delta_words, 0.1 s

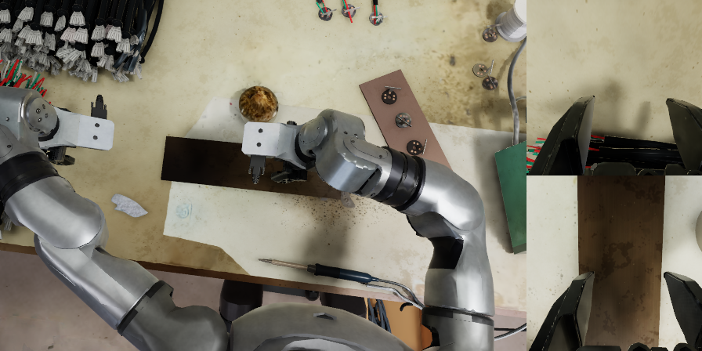R 16 559 135, -38 92 4, 9 0 100, 53. L -336 565 166, -15 99 1, -9 0 -100, 53. Camera 610, -1 98 19, 100 1 0

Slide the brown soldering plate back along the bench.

R near 2 tipnear 1 ccw 1 close 1 L right 0 tipaway 0 close 1
